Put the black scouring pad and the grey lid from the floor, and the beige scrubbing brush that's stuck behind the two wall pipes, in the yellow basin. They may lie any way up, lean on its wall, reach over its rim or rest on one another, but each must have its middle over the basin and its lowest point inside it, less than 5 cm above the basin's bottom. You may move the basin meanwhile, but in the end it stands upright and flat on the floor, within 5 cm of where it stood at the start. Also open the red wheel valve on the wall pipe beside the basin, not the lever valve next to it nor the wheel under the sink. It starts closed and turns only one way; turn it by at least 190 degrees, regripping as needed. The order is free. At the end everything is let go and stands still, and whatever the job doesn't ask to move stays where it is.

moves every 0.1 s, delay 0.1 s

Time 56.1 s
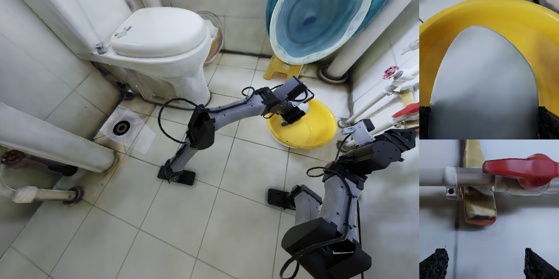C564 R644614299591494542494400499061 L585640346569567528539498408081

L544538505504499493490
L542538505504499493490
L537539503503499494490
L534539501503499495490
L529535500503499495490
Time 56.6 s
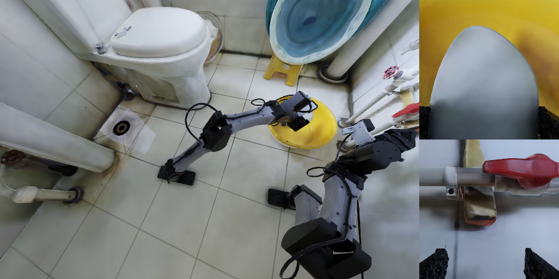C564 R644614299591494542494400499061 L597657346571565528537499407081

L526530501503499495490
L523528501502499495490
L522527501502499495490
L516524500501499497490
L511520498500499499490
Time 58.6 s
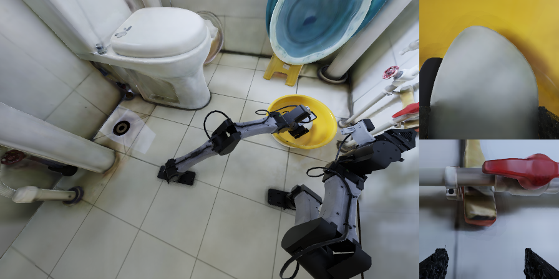C564 R644614299591494542494400499061 L605672345571564528537500407081

hold
hold
hold
L498500500
L498500500
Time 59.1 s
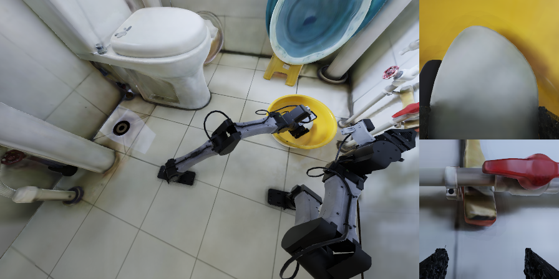C564 R644614299591494542494400499061 L605672345572564528537500407081

L499498500
L499497500
L499497500
L499497500
R511501508497500502500 L499503500
R522502516494499504500 L499508500500500502490
R532500519494501505500 L500505500500500501514
R536502518493501506500 L501501501500500500514
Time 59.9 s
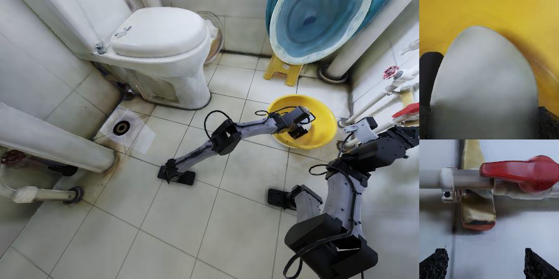C564 R648614301591497541496400501061 L605674345571565528537500407082

R531503514495502505500 L501496501500500499512
R526498509497503503500 L501490501
R520500508497502502500 L503477499499503497500
R517503506497502503500 L504464497498505495500
R511503502498501502500 L504447500496508492500
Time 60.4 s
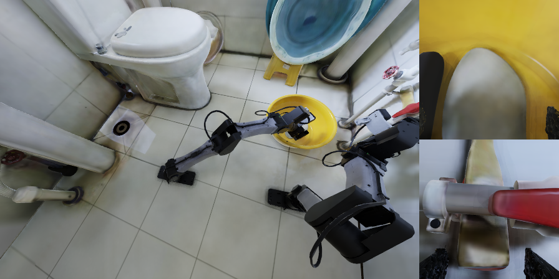C564 R659615307592504538502400506061 L605674345571565527537500407093

R507502501 L503433503495511489500
R504503499 L495419514493514485500
R503503500 L486411523493516483500
R503503500 L472406531494516483500
R503503501 L462404532496516483500
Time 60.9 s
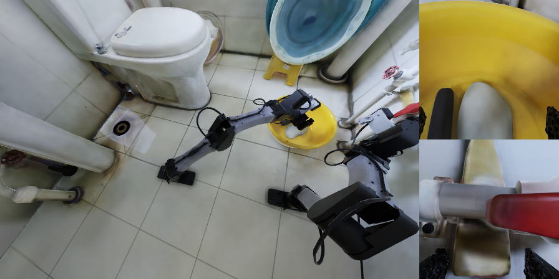C564 R660615307593505537502400507061 L604653350582556516527488404093

R503503501 L445416524499509492500
R501503502 L432433514501502502500
R500502501 L422465497502494515500
L417489488504488523500
R500501501499500500460 L413514480503485529500
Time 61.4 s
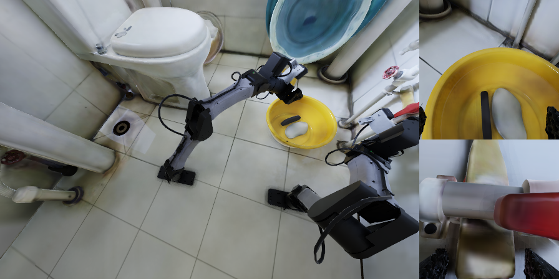C564 R661616307593506537504400508061 L580623361584551516527486405093

R500500501500500500460 L412527481503484532500
R500499501500500500479 L412531480503485530500
R500500500500500499482 L412530479502486528500
R500500500500500499482 L410526480501486524500
R500500500500500499482 L411520483500486519500
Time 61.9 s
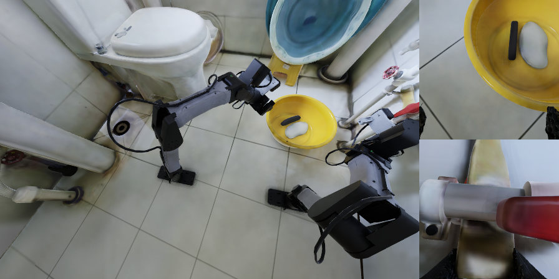C564 R661616307593506537504400508039 L546629352559574531548499412093

L421517487498487512500
L431516492496487507500
L448514497494489502500
L461514497493491499500
L473513496493493499500
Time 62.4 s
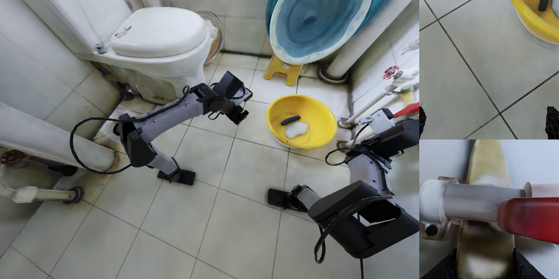C564 R661616307593506537503400508039 L518633347547580538559503419093

L481511497494495498500
L489508498496497500500
L491508499497498502500
L496506499497499502500
L496506499497499502500
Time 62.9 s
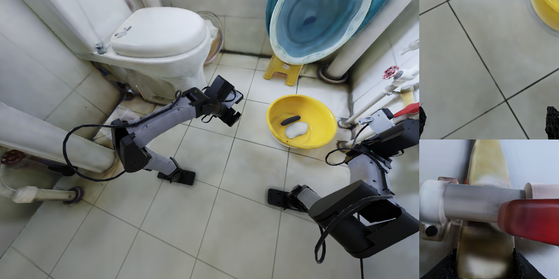C564 R661616307593506537503400508039 L512635346545581538564501423093

L496506499497500502500
L496506499497500501500
L497506498497500502500
L496506499497500502500
L497505498497500502500
L497505498497500502500
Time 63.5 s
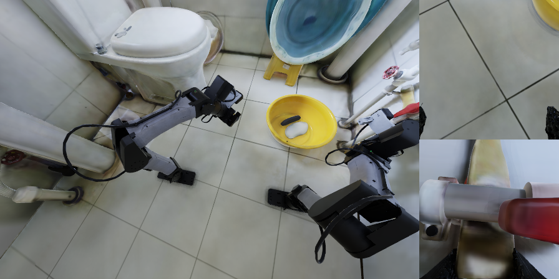C564 R661616307593506537503400508039 L511636346544581538564501423093

L499504498
L500503498
L501502499
hold
L502500501
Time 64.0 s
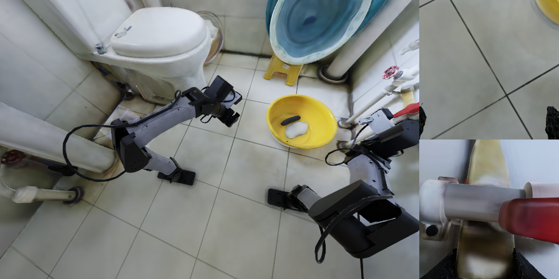C564 R661616307593506537503400508039 L510637346543583536564500423093

L502500502
L502498502
L502497502
L501496502
L501497501
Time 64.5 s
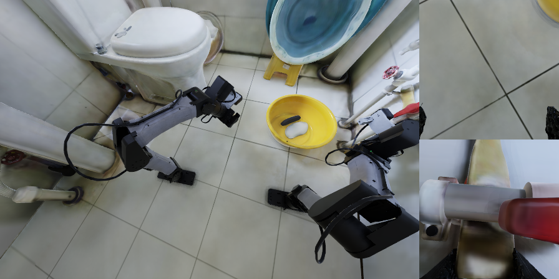C564 R661616307593506537503400508039 L510637346543583536564500423093

L501498501
hold
hold
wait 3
R493498492500498501490
R486497483499495500490
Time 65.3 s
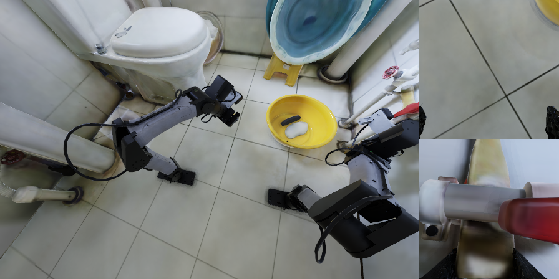C564 R661616307593506537503400508039 L511637346543583536564500423093

R479496470499495501490
R475496463499495501490
R474496463498495501490
R474499465497494502490
R474503467496493503490
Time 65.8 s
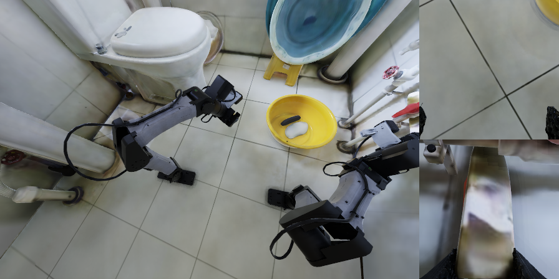C564 R654612292593502538500400505039 L511637346543583536564500423093

R474506468496492504490
R473507470496491505490
R472508472496490505490
R472509475497489506490
R472509478498488506490
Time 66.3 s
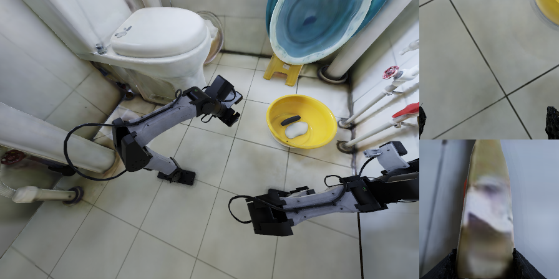C564 R646608272593500536498400506039 L511637346543583536564500423093

R473508482499487506490
R472503486500487505490
R468508493508486508490
R462510499516486510490
R457516510529484514490
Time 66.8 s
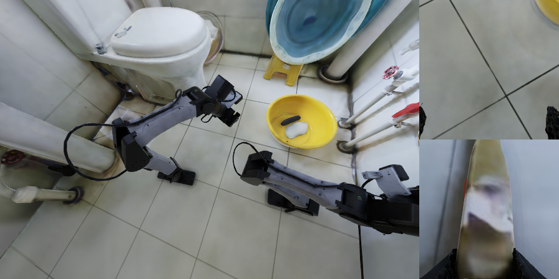C564 R638610256594503535501400505039 L511637346543583536564500423093

R456526519541483520490
R463534539552476529490
R470534554559470536490
R479533569553467542490
R485533570543468547490
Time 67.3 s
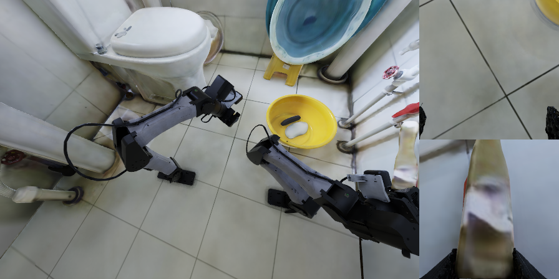C564 R627618262585505553525409468039 L511637346543583536564500423093

R485530569527471548490
R488531561515476549490
R485528559504480546490
R481521558496483540490
R475519557489487536490
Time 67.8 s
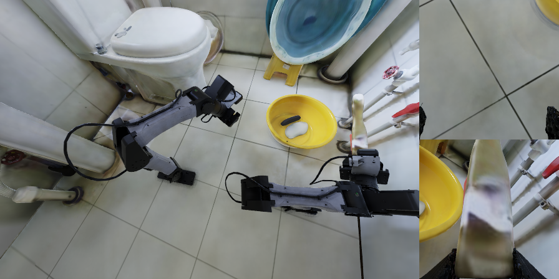C564 R618629294540521589581446477039 L511637346543583536564500423093

R472520556485490535490
R470526553478498536490
R471530550472506537490
R478536540467517533490
R487540529463526527490
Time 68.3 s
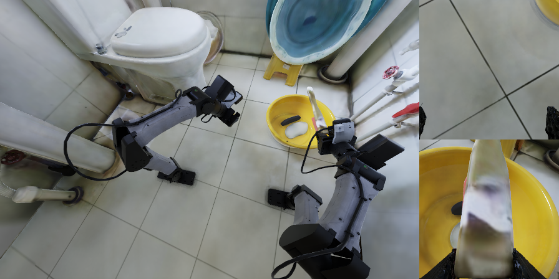C564 R601639320501552586599485507039 L511637346543583536564500423093

R496543514463531518490
R499540503465530510490
R501534494469527503490
R501531490471522499490
R500522488476516497490
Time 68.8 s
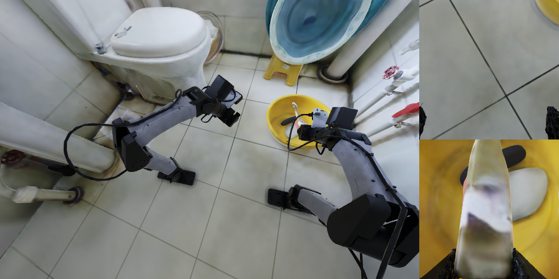C564 R594657328505584555599504485039 L511637346543583536564500423093

R500515488481512497490
R500506490488507498490
R498501492492503500490
R499500491493502500490
R499500491493501500490
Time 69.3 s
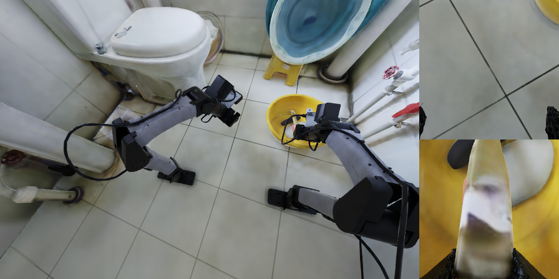C564 R593662328509590542597501476039 L511637346543583536564500423093

R499500491493501500490
R499500491493501500490
R499500491493501500490
R499500492493501500490
R499501492494501500490
R499503492495501500490
R499503492496501500490
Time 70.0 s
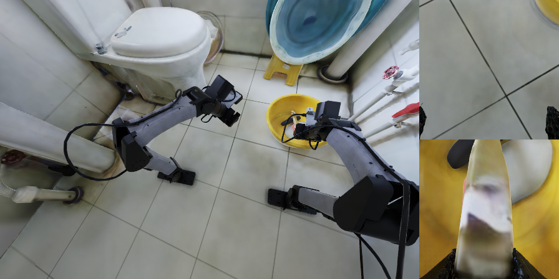C564 R593661327510591540597500476039 L511637346543583536564500423093

R499504493496500500490
R499504494497500500490
R500503495
R500503496
R500503496
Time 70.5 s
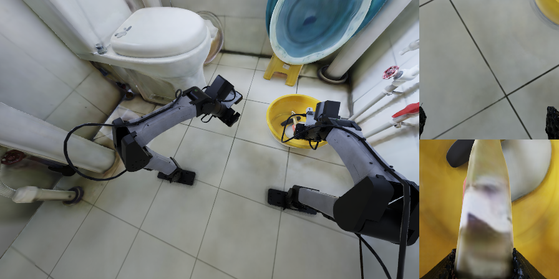C564 R593661327510592539597500475039 L511637346543583536564500423093

R500503496
R500503496
R500503496
R500503496
R500503497
R499503497
R499503497
R500503497
R500503497
R499503497
R499502498
R499502498
R499502498
R499502498
R500502498
R500502498
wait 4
R499500500500500501520
R499500500500500501520
R500498503501500500515
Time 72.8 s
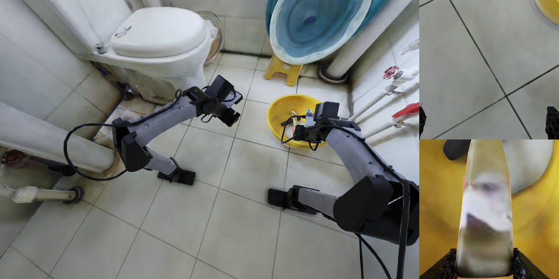C564 R593663324510593535597499475050 L511637346543583536564500423093

R502492512505500499500
R502492513506500499500
R502492512506500499500
R503480513506500499500
R503467515506500499500
R504451517507500499500
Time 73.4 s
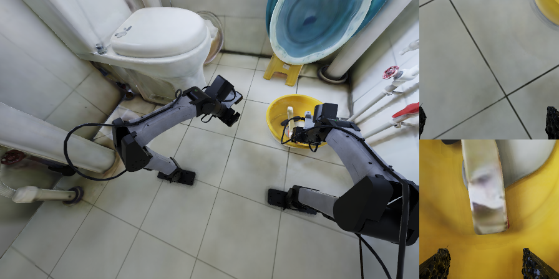C564 R592662323509594534597499475058 L511637346543583536564500423093

R502443514507499499500
R499444503505499500500
R496446493504499500500
R494457479501499501500
R492465469499499501500
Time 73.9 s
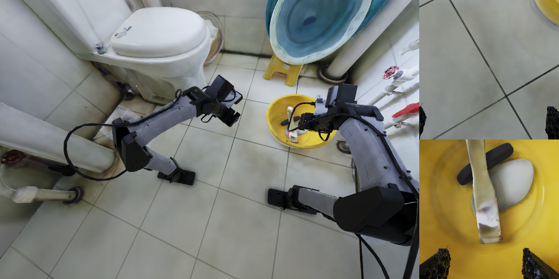C564 R594643329511590541597499476058 L511637346543583536564500423093

R493475469
R494481473498500501500
R497486483
R498488490
R499489495
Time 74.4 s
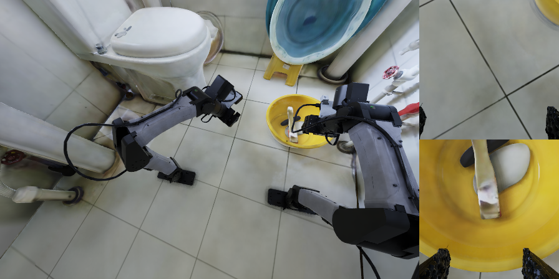C564 R592637321510592537597499476058 L511637346543583536564500423093

R500488497503500499500
R500487498504500499500
R500487499504500499500
R500488500504500500500
R500492500
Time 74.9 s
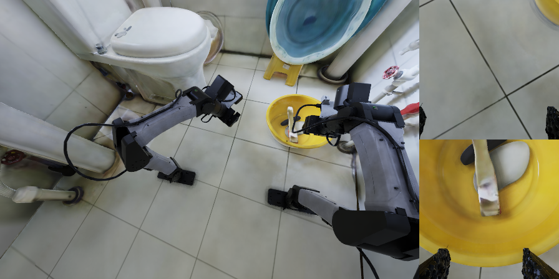C564 R591636320510592538597499476058 L511637346543583536564500423093

R500497500
hold
hold
hold
hold
